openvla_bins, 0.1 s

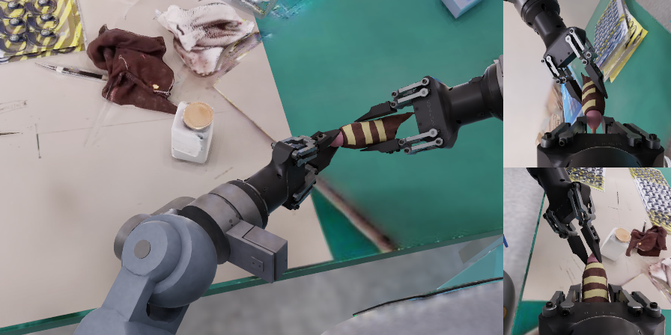R 154 -44 798, -76 23 61, -17 -97 16, 38. L 110 -36 787, 66 -45 60, 3 81 58, 21. Camera 852, 12 -46 -88

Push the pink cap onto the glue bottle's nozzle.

128 128 128 128 128 128 0 127 129 128 128 126 129 0
